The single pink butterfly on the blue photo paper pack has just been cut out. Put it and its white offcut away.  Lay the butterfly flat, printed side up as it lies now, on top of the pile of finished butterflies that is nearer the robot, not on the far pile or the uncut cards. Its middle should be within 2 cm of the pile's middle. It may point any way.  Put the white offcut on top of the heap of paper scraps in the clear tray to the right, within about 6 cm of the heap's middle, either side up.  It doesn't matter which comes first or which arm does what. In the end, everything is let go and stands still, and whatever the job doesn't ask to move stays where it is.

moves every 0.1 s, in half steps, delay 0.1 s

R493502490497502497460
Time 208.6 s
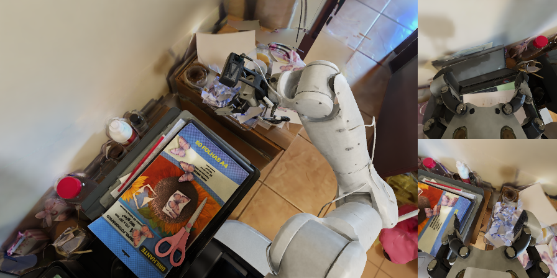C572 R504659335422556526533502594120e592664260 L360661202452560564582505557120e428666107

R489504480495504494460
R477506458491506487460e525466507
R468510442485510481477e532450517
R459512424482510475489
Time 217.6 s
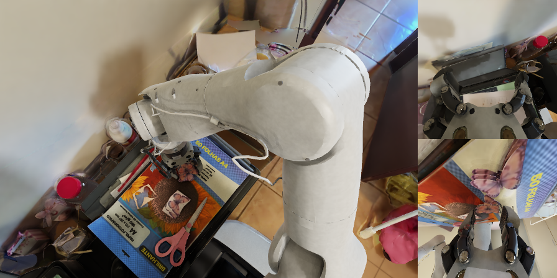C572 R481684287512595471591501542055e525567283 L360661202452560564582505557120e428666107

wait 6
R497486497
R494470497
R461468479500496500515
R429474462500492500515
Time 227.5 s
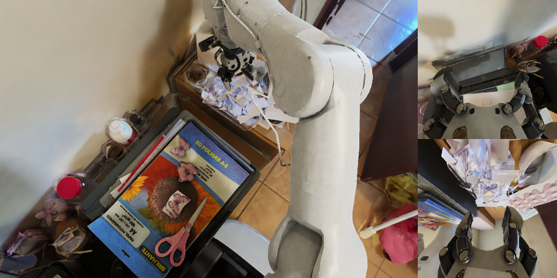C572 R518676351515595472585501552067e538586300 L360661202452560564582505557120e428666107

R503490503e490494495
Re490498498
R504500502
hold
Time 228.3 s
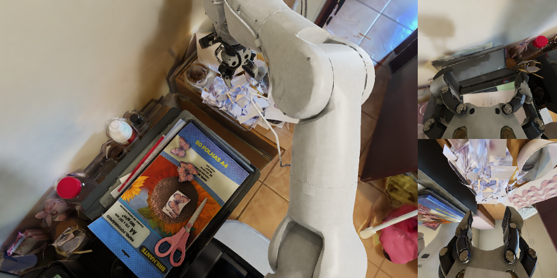C572 R518675351516595473585501552067e537584299 L360661202452560564582505557120e428666107

hold
hold
hold
hold
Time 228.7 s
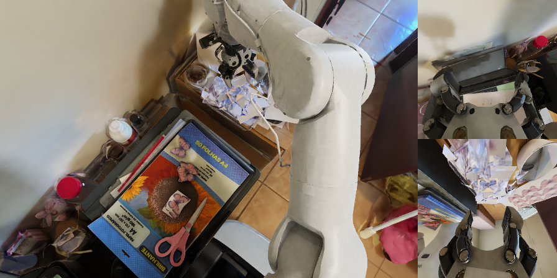C572 R519675351516595473585501552067e537584299 L360661202452560564582505557120e428666107

hold
hold
hold
hold
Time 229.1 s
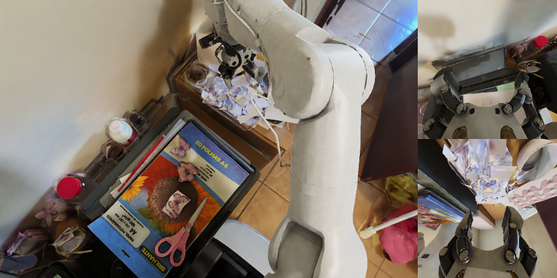C572 R519675351516595473585501552067e537584299 L360661202452560564582505557120e428666107

done
